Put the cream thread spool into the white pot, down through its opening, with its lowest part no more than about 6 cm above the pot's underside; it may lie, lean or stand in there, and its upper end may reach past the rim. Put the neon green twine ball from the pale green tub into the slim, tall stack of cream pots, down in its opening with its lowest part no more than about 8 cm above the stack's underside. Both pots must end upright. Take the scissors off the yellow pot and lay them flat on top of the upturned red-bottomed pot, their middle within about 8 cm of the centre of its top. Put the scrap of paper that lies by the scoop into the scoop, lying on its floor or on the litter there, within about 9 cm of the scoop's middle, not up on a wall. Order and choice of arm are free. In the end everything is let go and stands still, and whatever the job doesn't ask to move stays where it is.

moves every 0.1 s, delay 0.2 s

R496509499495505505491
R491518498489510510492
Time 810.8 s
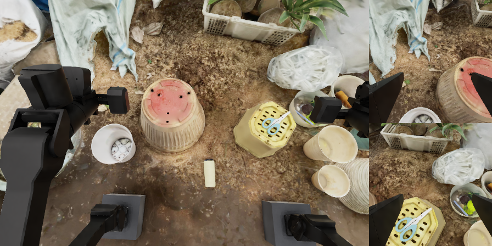C572 R597612304503564577600501494086 L441611313503564577600501495087

R485531497482519514484
R481538496479525515488
R477545496478531512476
R476548495478534508491
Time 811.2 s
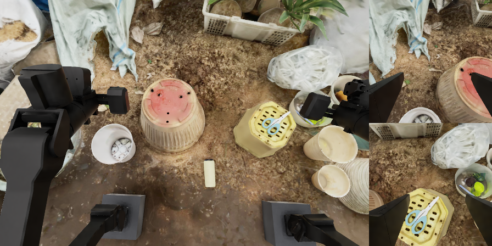C572 R592623303508580560594514469055 L441611313503564577600501495087

R477548495482534501487
R479546495486533497506
R483535497492525495500
R488525498495518494500
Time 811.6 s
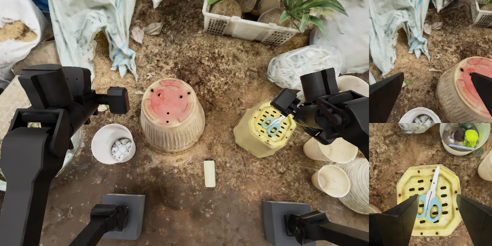C572 R583642300527591530569503428042 L441611313503564577600501495087

R494511499498508496500
R497503500
hold
hold
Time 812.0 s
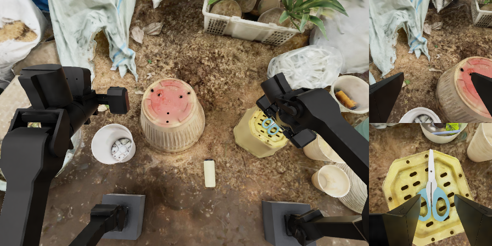C572 R580648300536591521556496417041 L441611313503564577600501495087

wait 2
R504508505
R508518511
R510522512
R509521510
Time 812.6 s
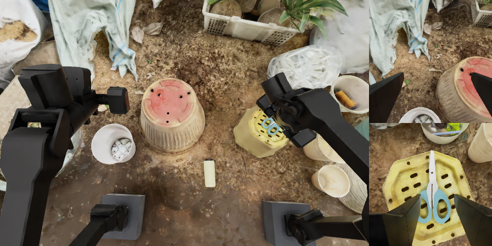C572 R581650301536591521556497418041 L441611313503564577600501495087

R506516505
R503512503
R502506501
R501504501
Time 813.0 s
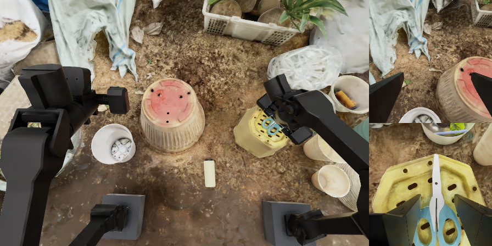C572 R584657304536591521556497417041 L441611313503564577600501495087

R500502500500500500460
R500501500500500500460
R501501500499500500471
R500501499499500500485
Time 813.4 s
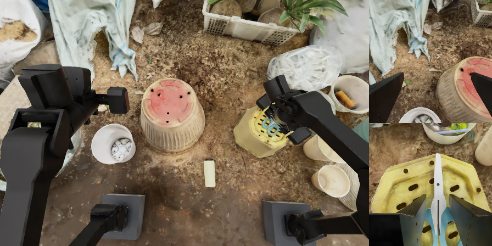C572 R584658305536591522557497418021 L441611313503564577600501495087

R500501499500500500485
R500501499500500500485
hold
hold
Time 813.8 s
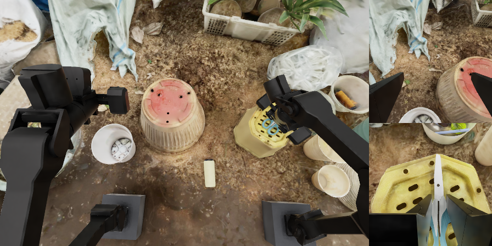C572 R584658305536591522557497418015 L441611313503564577600501495087

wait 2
R490487498500494501490
R480474495499489501490
R456471501500475503490
R439477507501465504490
R428484511503459504490
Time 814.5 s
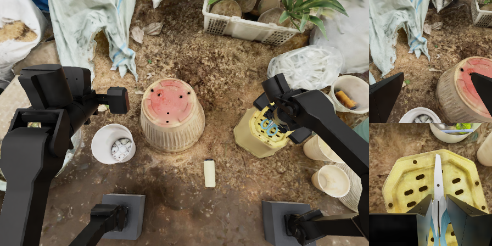C572 R577652304532592525568496427015 L441611313503564577600501495087

R427487511503460504490
R427489512504461503490
R426489513505461503490
R427489513507462502490
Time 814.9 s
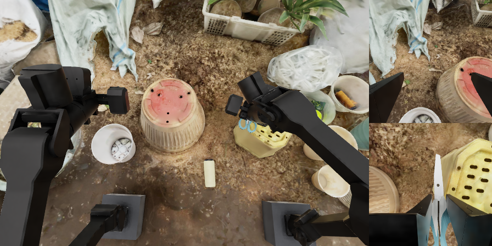C572 R551648308510593537595502469015 L441611313503564577600501495087

R427490512508463502490
R427490511509464502490
R427489512510465503490
R429489511512467502490
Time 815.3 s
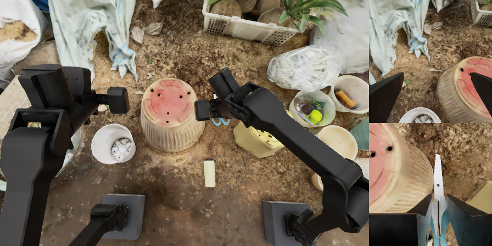C572 R518646314483589543596505527015 L441611313503564577600501495087

R432488511513469502490
R448491508510476501490
R463493506508483501490
R482494504504492501490
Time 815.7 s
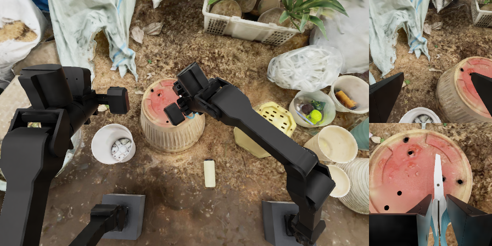C572 R492644319462582542575501566015 L441611313503564577600501495087

R494496501502497501490
R500496501
R500497500
R499496500
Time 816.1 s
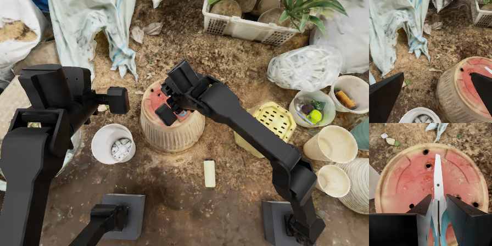C572 R488644320459581542571499571015 L441611313503564577600501495087

R499497500
R500497500
hold
hold
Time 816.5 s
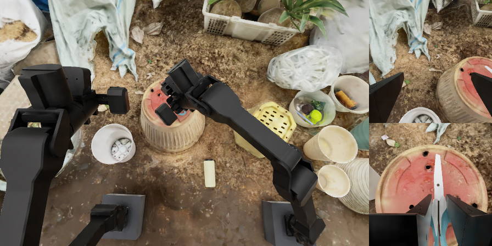C572 R488643320458581542571499571015 L441611313503564577600501495087

hold
hold
R495509499498500499490
R491518497497500498490
R492521497
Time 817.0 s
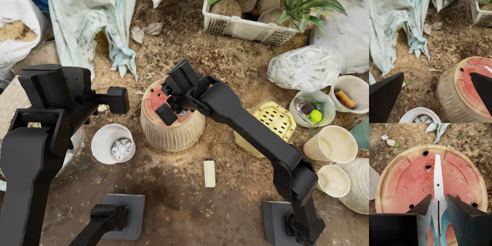C572 R488643321458581542571500571015 L441611313503564577600501495087

R498519499
R501509501500500499525
R500502501500500500525
R500501500500500500523
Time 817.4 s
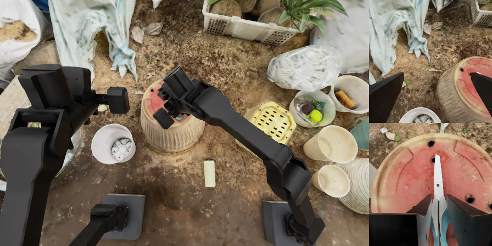C572 R486650319459582540570500571015 L441611313503564577600501495087

hold
hold
hold
hold
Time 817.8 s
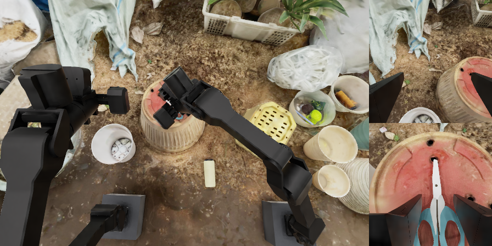C572 R486651319460582540571500571039 L441611313503564577600501495087

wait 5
R504486498
R509469496501501501500
R533475497500502498500
R557489500498503494500
R570501503496504492506
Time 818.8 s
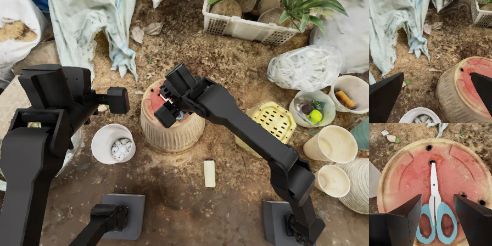C572 R490642318460582541572500570039 L441611313503564577600502495087

R570504501496504493506
R570505501497505495507
R572508503497506495500
R573509504497508495505
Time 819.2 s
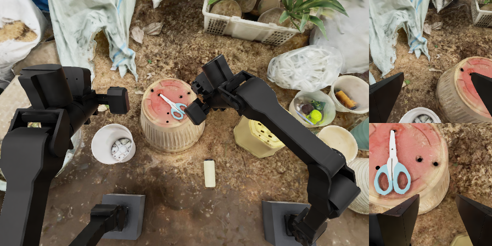C572 R519643318471588538576497565046 L441611313503564577600502495087

R574509503496509495500
R573508502495510496505
R572507502495510497500
R569506502495510497506
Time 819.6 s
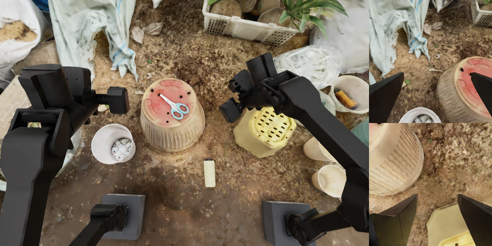C572 R549646319481591536583495556050 L441611313503564577600502495087

R568506502495510497500
R569505501495511498505
R569505501495511499500
R569504502495512499505
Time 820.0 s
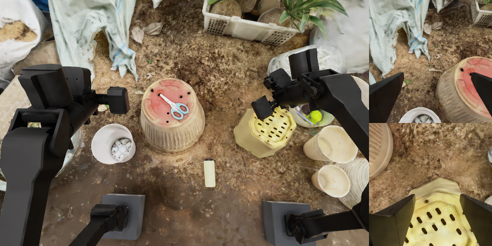C572 R577648319489594532590496543056 L441611313503564577600502495087

R569504502495512499500
R569505501495511500500
R569506501495511501500
R567511502495510501500
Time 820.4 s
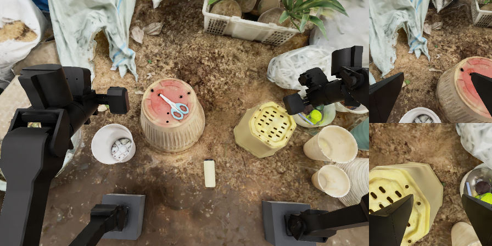C572 R601649319494596527595498530061 L441611313503564577600502495087

R566514502495510501500
R562524501495508502500
R559531502495506503500
R545543501495503503500
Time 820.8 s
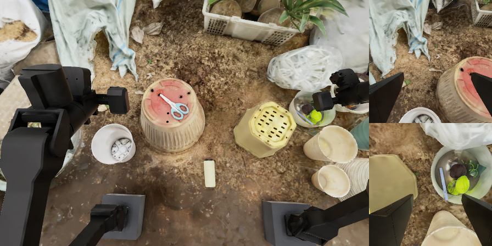C572 R628654318495598521599501516061 L441611313503564577600502495087

R533549501496501502500
R517544500497499502500
R508533501499498502500
R502516500
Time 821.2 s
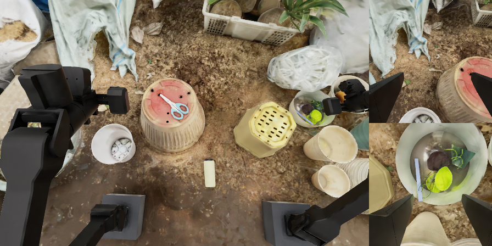C572 R645674318492599515599507512061 L441611313503564577600502495087

R499506500
hold
hold
hold
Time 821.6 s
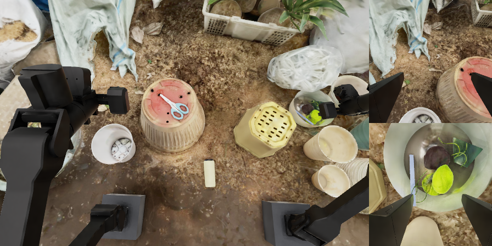C572 R645678317490598515599508513061 L441611313503564577600502495087

R503515508497498504495
R506530516494497508495
R503537515495497507495
R498537509497498504500
R497527506
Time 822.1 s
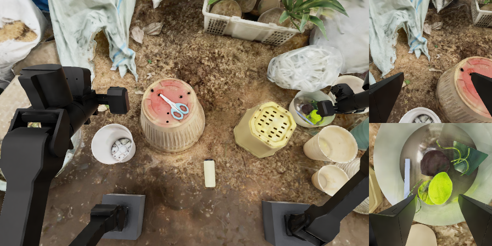C572 R647687321482598508597517515056 L441611313503564577600502495087

R498516503
R499506501500500500460
R500503500500500500460
R499501500500500500460
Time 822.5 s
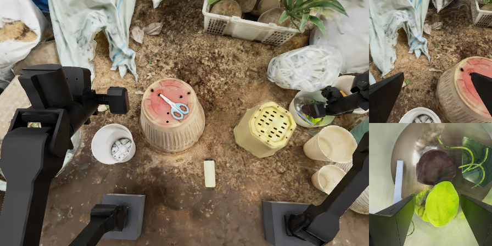C572 R646695323481598508597517516040 L441611313503564577600502495087

R499501499499500500470
R499500500500500500470
R500500500500500500470
hold
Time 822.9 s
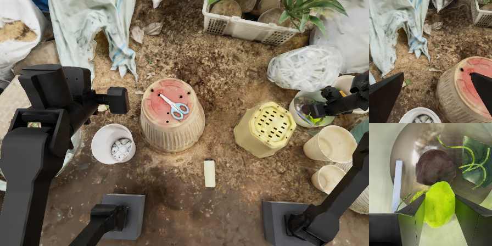C572 R646695323481598508597517516029 L441611313503564577600502495087

hold
hold
hold
hold
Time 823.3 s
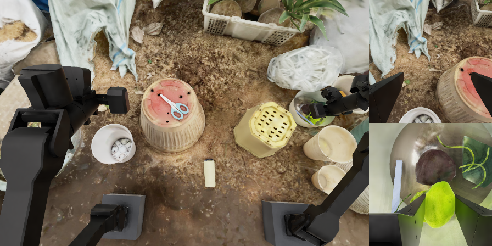C572 R646695323481598508597517516029 L441611313503564577600502495087

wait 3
R504485500
R509470500500501499490
R514451500503500494490
R517441498505498491490
R517436497507497488490
R516434495508497487490
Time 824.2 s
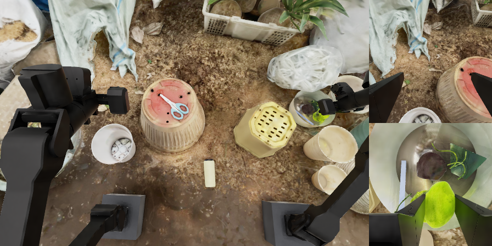C572 R650682323485598510598513516029 L441611313503564577600502495087

R509439484505497488490
R503442476502497490490
R490467457494497495490
R480490444489496499490
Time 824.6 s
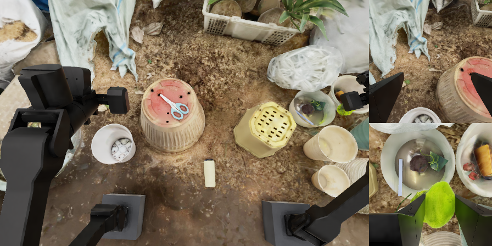C572 R655656319501598517598495521029 L441611313503564577600502495087

R477509441488497501490
R478513445491498500490
R484512458495500500490
R489510470
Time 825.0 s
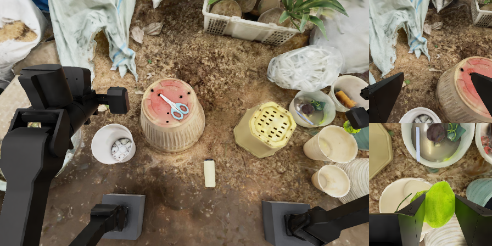C572 R646652296501600504596498527029 L441611313503564577600502495087

R495504486
R498501495
hold
hold
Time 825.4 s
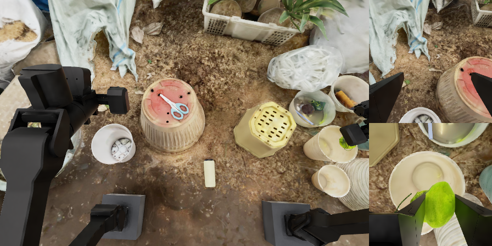C572 R643655288502600502597498526029 L441611313503564577600502495087

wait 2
R498515497
R497531494
R498543495
R499545498
R500543499
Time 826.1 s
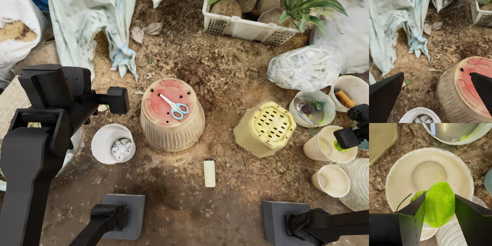C572 R642662287502600502596498526029 L441611313503564577600502495087

R500541500
R500530500
R499522500
R499511500500500500524
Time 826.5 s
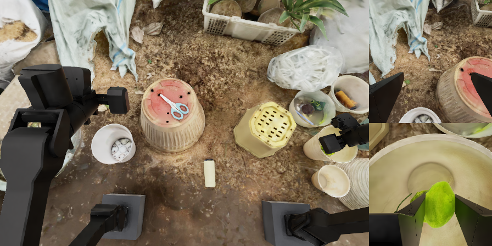C572 R642678286502600502596498526029 L441611313503564577600502495087

R500504500501500500524
R500500500500500500523
hold
hold
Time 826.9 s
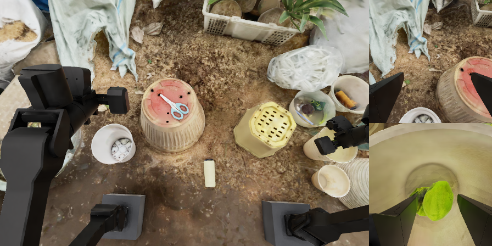C572 R641683286502600502596498526052 L441611313503564577600502495087

hold
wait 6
R500485499 L514508493495503497500
R499471499 L528516486489505493500
R500453500 L543526478482508491495
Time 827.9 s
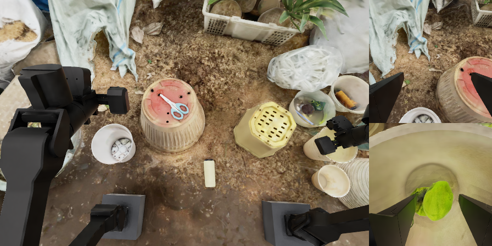C572 R642682286502600503596497526053 L441611313503565576600501495087

R500445500 L552531474478509490495
R500441500 L557533471476510491500
R499444499 L556532471475509492500
R500455500 L556533470475509495493
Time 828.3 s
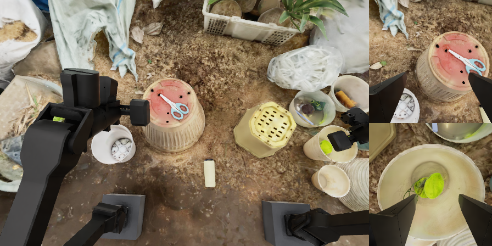C572 R642661286502600502596498526053 L462623302521582553598485484082

R500466500 L556532470475508497495
R500483500 L556532471474507501500
R500494500 L556531471474507503500
L554533471475505506492
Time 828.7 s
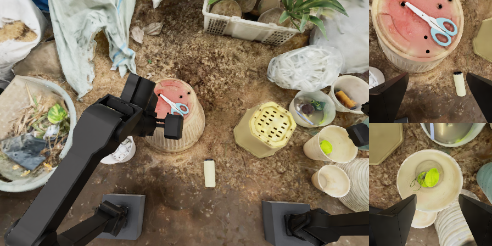C572 R642646287502600502596498526053 L484636290528594519595476481077

L554534471476504507494
L551538473477502510500
L550540473478500512500
L544546476479497515500
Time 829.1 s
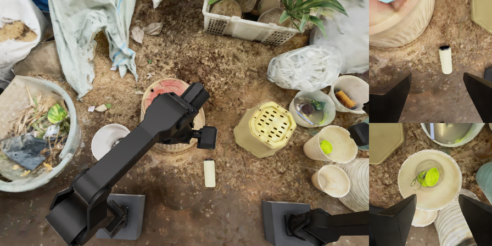C572 R642647287502600502596498526053 L506650278518597485596480482070

L540551478480495516500
L530556484482493517500
L522556487484491517500
L511545493488491514500
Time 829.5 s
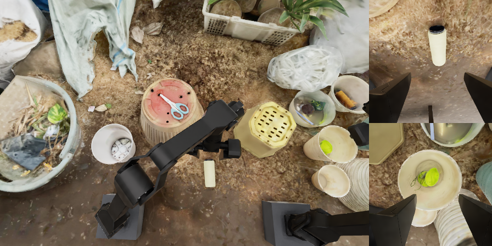C572 R642647287502600502596498526053 L520668270501593462599495490068

L505534497492492511500
L502516500496496505500
L501505500
hold
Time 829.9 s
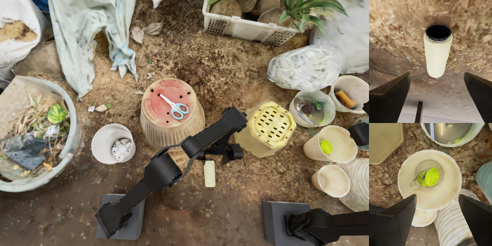C572 R642647287502600502596498526053 L524686267489585448599514501068

hold
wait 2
L500514501499500502500
L501529501498501503500
L499536500498501503500
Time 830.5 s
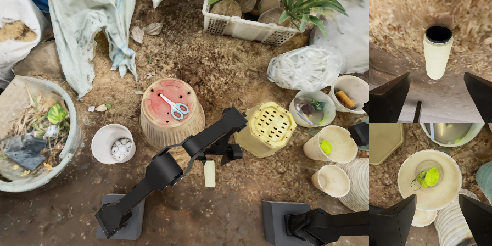C572 R642647287502600502596498526053 L524686267489585448599514501068

L497534500
L496523500
L498514500
L499506500
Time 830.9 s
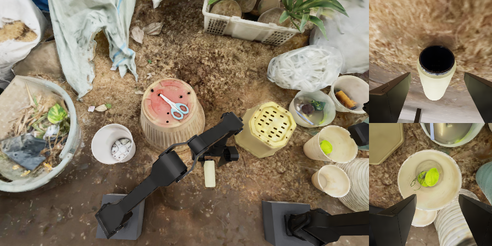C572 R642647287502600502596498526053 L524698267486583446599516500068

L499504500
L499502500500500500460
L499502500500500500460
L499501500500500500460
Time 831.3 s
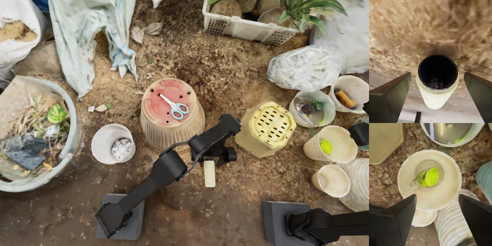C572 R642647287502600502596498526053 L523701267486583446599516500054

L500501499500500500462
L500501500500500500462
L500501500500500500462
hold
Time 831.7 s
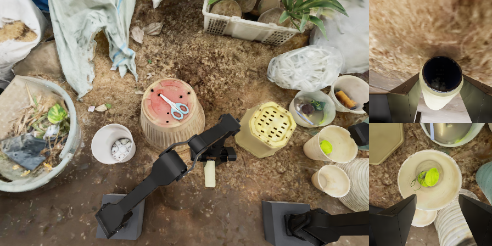C572 R642647287502600502596498526053 L523701267486583446599516500039

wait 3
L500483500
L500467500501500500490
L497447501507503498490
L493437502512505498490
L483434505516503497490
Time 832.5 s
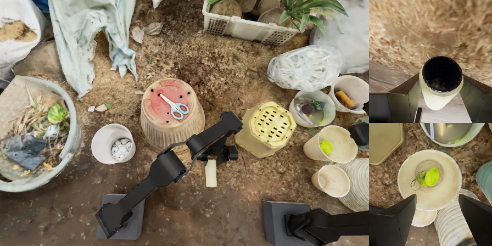C572 R642647287502600502596498526053 L523690267487585449599515499038

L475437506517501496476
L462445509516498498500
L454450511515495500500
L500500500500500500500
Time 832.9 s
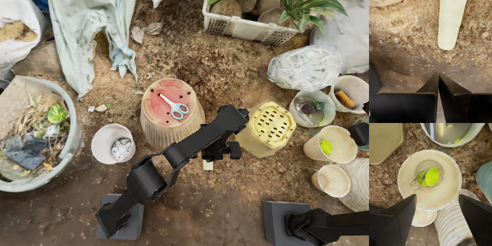C572 R642647287502600502596498526053 L515664270490595470600510499000

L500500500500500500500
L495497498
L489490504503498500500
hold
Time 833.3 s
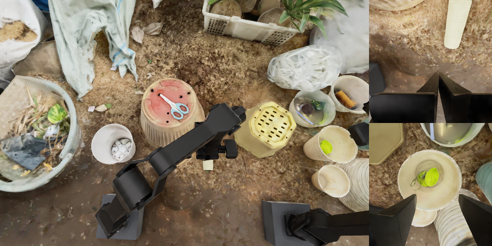C572 R642647287502600502596498526053 L509659272490596474599511502000

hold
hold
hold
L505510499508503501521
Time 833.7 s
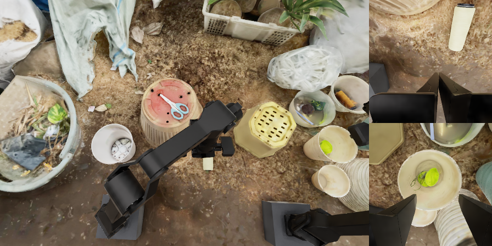C572 R642647287502600502596498526053 L509660271490596474599510502000

L510520499516505502521
L517531498526506501540
L520538498532507500533
L521539498533505497535
L521536499531503493514
